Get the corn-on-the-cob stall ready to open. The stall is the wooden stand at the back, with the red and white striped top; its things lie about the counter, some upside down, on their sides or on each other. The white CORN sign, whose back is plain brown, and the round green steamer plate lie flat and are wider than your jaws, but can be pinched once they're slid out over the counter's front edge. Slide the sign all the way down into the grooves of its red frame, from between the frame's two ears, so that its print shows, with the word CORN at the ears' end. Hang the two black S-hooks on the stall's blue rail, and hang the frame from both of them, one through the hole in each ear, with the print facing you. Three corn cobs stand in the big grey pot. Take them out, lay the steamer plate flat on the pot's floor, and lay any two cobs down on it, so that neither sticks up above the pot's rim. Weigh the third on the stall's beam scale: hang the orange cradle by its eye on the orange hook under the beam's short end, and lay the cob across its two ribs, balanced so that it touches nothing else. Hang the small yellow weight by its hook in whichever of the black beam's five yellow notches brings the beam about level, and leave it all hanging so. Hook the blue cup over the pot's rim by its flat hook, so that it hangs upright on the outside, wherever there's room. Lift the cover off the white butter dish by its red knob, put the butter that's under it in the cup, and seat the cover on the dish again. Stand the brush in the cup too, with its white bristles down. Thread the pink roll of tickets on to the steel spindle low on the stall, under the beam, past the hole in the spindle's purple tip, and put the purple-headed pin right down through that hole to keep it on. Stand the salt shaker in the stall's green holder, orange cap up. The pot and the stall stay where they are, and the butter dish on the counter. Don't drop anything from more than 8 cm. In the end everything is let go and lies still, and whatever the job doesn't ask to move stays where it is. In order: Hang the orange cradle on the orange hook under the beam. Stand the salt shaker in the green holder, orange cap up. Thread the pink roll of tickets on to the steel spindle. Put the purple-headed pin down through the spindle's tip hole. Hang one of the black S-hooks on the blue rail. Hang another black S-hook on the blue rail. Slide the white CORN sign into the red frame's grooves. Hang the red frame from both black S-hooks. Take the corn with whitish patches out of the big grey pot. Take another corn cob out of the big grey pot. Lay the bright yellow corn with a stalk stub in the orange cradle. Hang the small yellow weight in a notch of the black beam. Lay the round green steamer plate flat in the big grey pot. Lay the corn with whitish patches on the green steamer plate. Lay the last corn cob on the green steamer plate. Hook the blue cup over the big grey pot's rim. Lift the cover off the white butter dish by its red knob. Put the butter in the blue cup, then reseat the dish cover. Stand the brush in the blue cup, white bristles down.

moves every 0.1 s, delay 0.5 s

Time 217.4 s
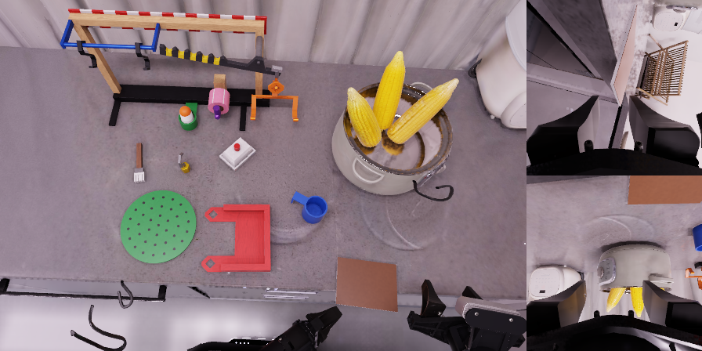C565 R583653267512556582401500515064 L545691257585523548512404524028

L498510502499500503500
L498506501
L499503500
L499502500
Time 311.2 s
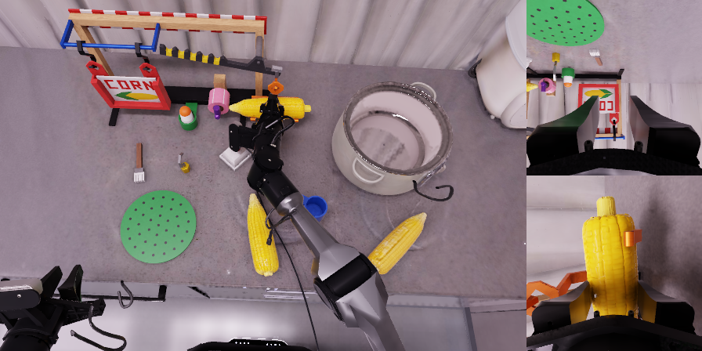C565 R510675376507539592496592461050 L421651275494555583400498494028

R503507502
R503507502
R502507501
R502506500
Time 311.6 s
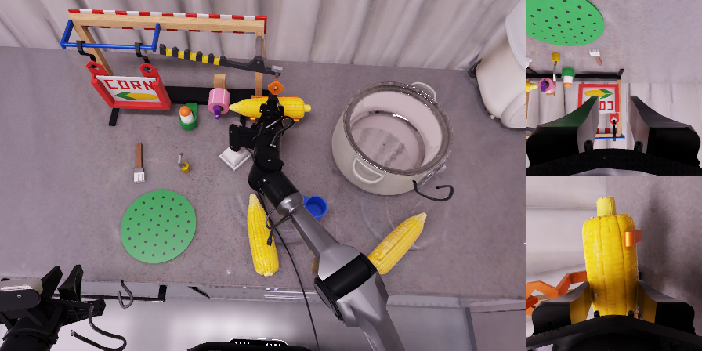C565 R510675376507538592496592462050 L421651275494555583400498494028

R501506500
R501505500
R501505500
R501505500
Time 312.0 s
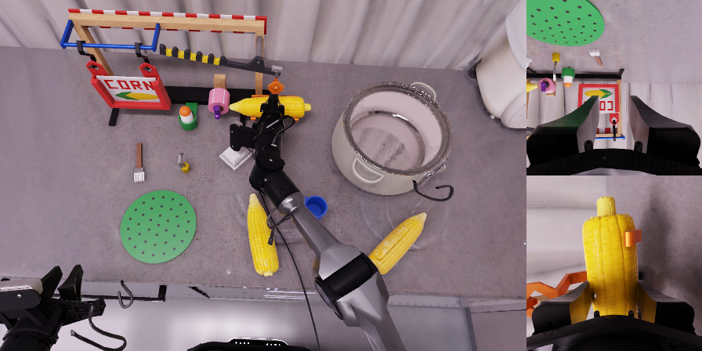C565 R510675377506538592496593463050 L421651275494555583400498494028

R501504500
R501504500
R501504500
R501503500
R501503500
R500503499
R500503499
R501503500
R500503500
R500502500
R500502500
R500502500
R501502500500500500524
R501502500500500500524
R500502500500501500519
R499495500
R499493500
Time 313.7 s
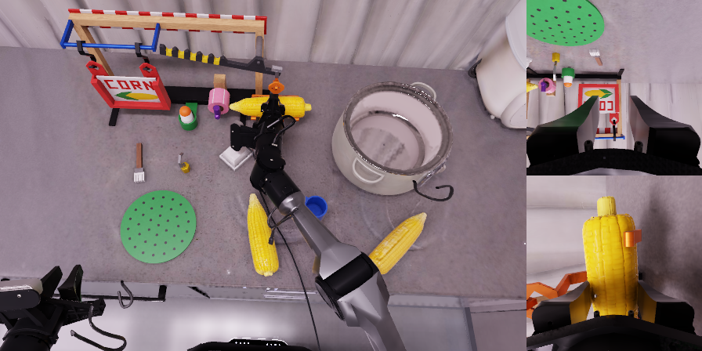C565 R510675377506538592496593462050 L421651275494555583400498494028

R499493499
R499494499
R499494499
R499495499
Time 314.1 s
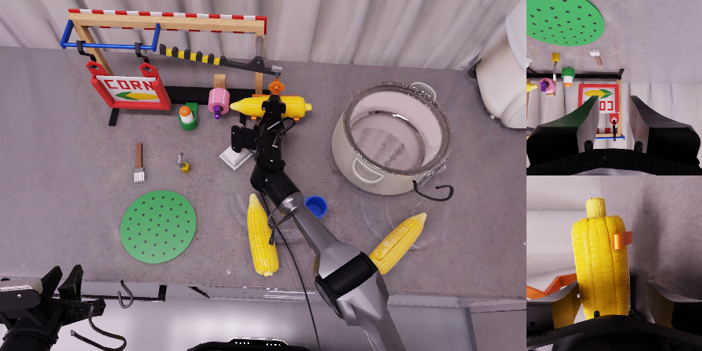C565 R511677377507539592496592461072 L421651275494555583400498494028

R499495500
R498495500
R498496500
R498496500
